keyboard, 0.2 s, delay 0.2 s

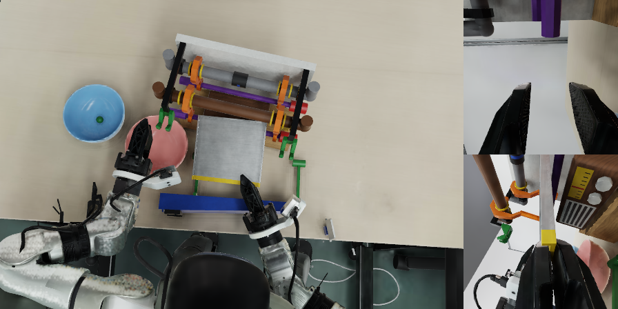R 22 810 165, -39 -26 88, 9 94 32, 3. L -161 789 262, 24 2 97, -2 100 -2, 31. Camera 940, 0 97 26, 100 0 0

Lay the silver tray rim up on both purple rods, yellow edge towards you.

R> a2 r1 w4 k1 e1 j1 x3
